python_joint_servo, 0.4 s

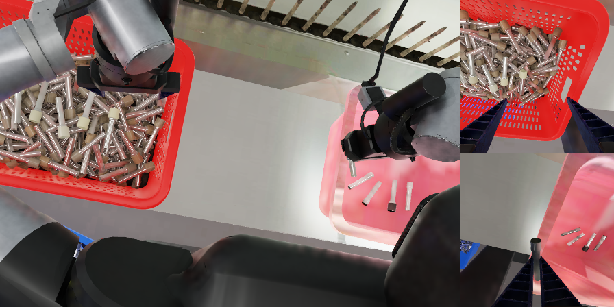R joints -59 -59 56 -120 -74 92 -36, 283 -181 226, -1 0 -100, 29 -96 0, 12. L joints -41 72 -38 -116 76 90 30, 307 276 237, 1 0 -100, 18 -98 0, 100. Camera 98 208 966, 18 -18 -97, 16 -96 21
right.servo_j([-1.026, -1.031, 0.974, -2.097, -1.291, 1.613, -0.624])
right.gripper.move(0.012)
left.servo_j([-0.716, 1.264, -0.661, -2.027, 1.326, 1.569, 0.520])
left.gripper.move(0.100)

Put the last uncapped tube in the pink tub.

right.servo_j([-0.771, -1.343, 0.926, -2.064, -1.284, 1.356, -0.804])
right.gripper.move(0.000)
